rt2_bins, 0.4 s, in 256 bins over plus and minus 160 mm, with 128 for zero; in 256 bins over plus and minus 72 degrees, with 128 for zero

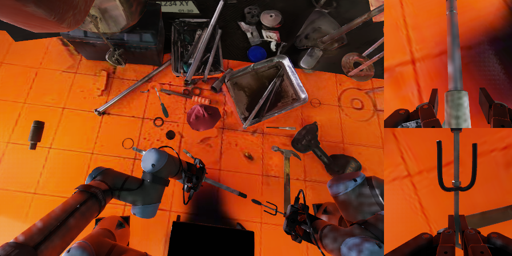R 51 -237 86, -2 -5 -100, 90 -43 0, 7. L 205 86 30, -27 -55 -79, -90 44 0, 51. Camera 263 151 755, 23 -4 -97, -5 -100 3

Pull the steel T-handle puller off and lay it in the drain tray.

0 128 128 128 128 128 128 255 129 130 145 138 123 128 108
